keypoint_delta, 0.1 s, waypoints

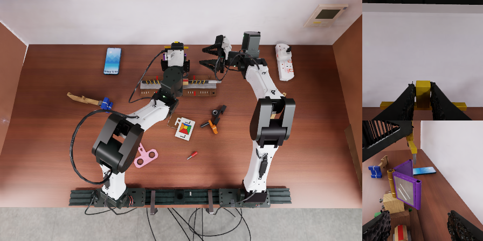R 92 695 503, -95 19 24, 24 -3 97, 52. L -17 632 502, 3 -7 100, 100 -1 -3, 13. Camera 903, 0 95 31, 100 0 0

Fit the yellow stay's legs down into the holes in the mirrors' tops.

R500499499502501507501501498 L496524506481504501507503499
